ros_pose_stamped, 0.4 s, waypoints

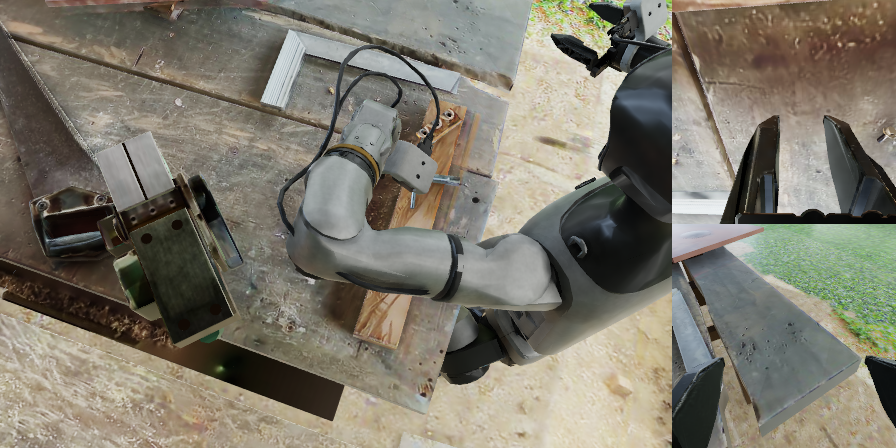R 302 -210 145, 92 26 -29, 26 -96 -2, 82. L 249 163 69, 10 -2 -99, -66 75 -8, 24. Camera -51 355 828, 31 -15 -94, -44 -90 0
right_pose: {position: {x: 0.3017, y: -0.2098, z: 0.1447}, orientation: {x: -0.797, y: -0.101, z: -0.589, w: 0.087}}
right_gripper: {position: 0.0818}
left_pose: {position: {x: 0.2493, y: 0.1628, z: 0.0685}, orientation: {x: -0.352, y: 0.935, z: -0.029, w: 0.044}}
left_gripper: {position: 0.0242}

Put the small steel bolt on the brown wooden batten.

right_pose: {position: {x: 0.3017, y: -0.2098, z: 0.1448}, orientation: {x: -0.797, y: -0.101, z: -0.589, w: 0.087}}
left_pose: {position: {x: 0.2361, y: 0.2592, z: 0.0435}, orientation: {x: -0.269, y: 0.962, z: -0.009, w: -0.047}}
left_gripper: {position: 0.0246}
